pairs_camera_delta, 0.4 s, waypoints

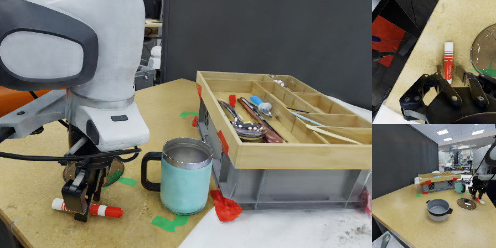R -167 138 439, -25 87 43, 11 -42 90, 44. Camera 344, 8 -90 -43

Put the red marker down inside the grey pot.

position x=+0 y=+1 z=+0 rotation rx=+0.0 ry=+0.1 rz=-0.1 grip=-4
